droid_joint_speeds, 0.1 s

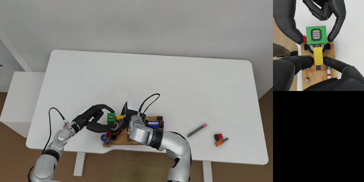R joints -77 -26 56 -1 61 83 -24, 376 32 190, 3 44 -90, 100 -8 -1, 16, tips -11 97 188, -10 127 191, -17 98 120, -37 101 116, -58 103 121. L joints -59 70 -98 24 -75 -28 -22, 374 81 191, -1 -96 -27, 100 1 -4, 49, tips -6 72 201, -4 135 206, 5 92 124, 26 97 121, 46 101 126. Camera -3 -30 1193, 45 0 -89, 0 -100 0

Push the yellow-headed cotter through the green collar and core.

[0.00, 0.00, 0.00, 0.00, 0.00, 0.00, 0.00, 1.00, 0.000, 0.000, 0.000, 0.000, 0.000, 0.000, 0.000, 0.000, 0.000, 0.000, 0.000, 0.000, 0.000, 0.000, 0.000, 0.00, -0.01, 0.00, 0.01, 0.00, -0.01, -0.01, 0.44, 0.000, 0.000, 0.000, 0.000, 0.000, 0.000, 0.000, 0.000, 0.000, 0.000, 0.000, 0.000, 0.000, 0.000, 0.000]
